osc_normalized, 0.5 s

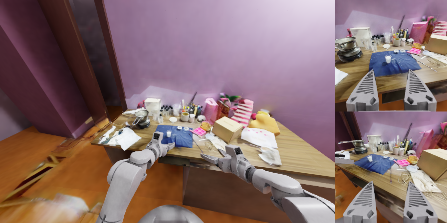R 448 -252 77, 81 25 -53, 29 -96 0, 119. L 520 39 97, 81 -26 -53, -31 -95 0, 119. Base. Camera 43 24 615, 87 0 -50, 0 -100 0

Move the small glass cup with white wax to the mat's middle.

[0.000, 0.000, 0.000, 0.000, 0.000, 0.000, -0.98, 0.000, 0.000, 0.000, 0.000, 0.000, 0.000, -0.98, 0.154, 0.009, 0.007]
